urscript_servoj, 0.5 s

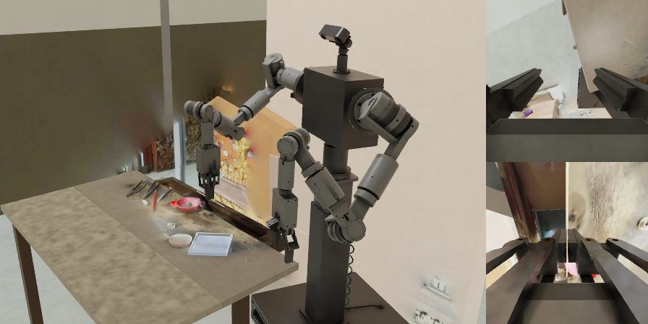R joints 159 -100 -96 -57 11 121 -73, 462 -84 76, -1 -1 -100, 95 32 -1, 1. L joints 50 69 -84 -111 -49 138 -50, 395 466 103, 0 -3 -100, 0 -100 3, 74. Camera 941 1613 861, -32 -88 -34, -94 34 0
servoj([2.7674, -1.7408, -1.6796, -0.9948, 0.1938, 2.1190, -1.2782]) # right
rq_move(251) # right
servoj([0.8742, 1.1957, -1.4617, -1.9377, -0.8585, 2.4082, -0.8786]) # left
rq_move(0) # left

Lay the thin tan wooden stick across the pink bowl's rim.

servoj([2.7867, -1.5794, -1.6695, -0.8950, 0.2621, 2.0451, -1.4054]) # right
rq_move(255) # right
servoj([0.8694, 1.1927, -1.4634, -1.9350, -0.8598, 2.4099, -0.8780]) # left
